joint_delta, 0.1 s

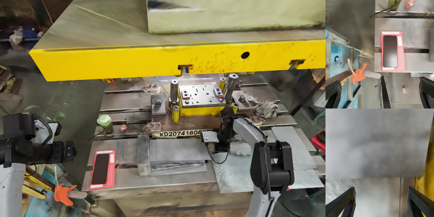R joints -1 114 87 -59 -16 -92, 393 -272 69, 8 27 -96, 100 1 9, 66. L joints 14 77 98 -84 6 11, 274 359 308, 46 1 -89, 2 -100 1, 98. Camera -47 9 870, 67 -4 -74, -7 -100 -1

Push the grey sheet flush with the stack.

R529519516457520546500
